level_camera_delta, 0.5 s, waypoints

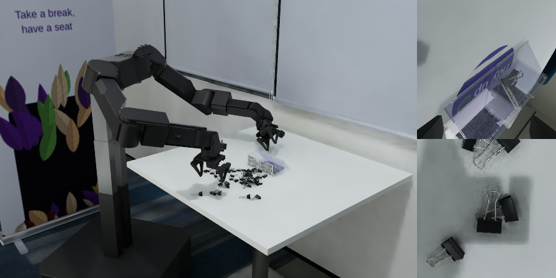R 13 723 1555, 9 99 13, 83 0 -56, 99. L 293 744 1950, 13 56 -82, 50 -75 -44, 60. Camera 802, 0 34 94, 100 0 0

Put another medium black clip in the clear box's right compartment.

R498499489498501502500 L500500500500500500501
